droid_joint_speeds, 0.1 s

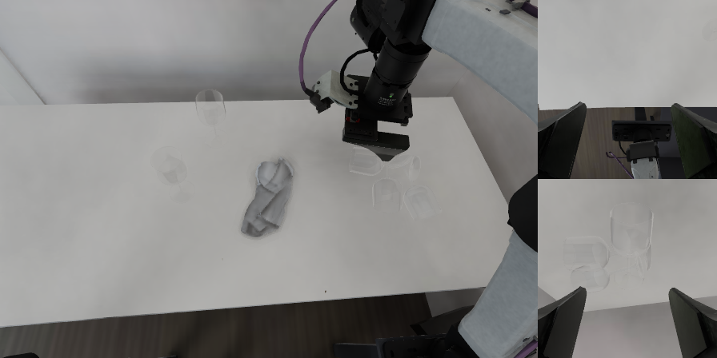R joints 15 115 107 -81 1 -62, 366 -247 134, 1 -2 -100, 97 -22 2, 87. L joints 12 86 110 -88 5 10, 273 357 299, 45 0 -89, 0 -100 0, 87. Camera 51 0 563, 48 -7 -88, -7 -100 4

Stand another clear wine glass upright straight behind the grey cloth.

[0.00, 0.03, 0.03, -0.02, 0.02, 0.00, 0.00, 0.00, 0.00, 0.00, 0.00, 0.00, 0.00, 0.00]
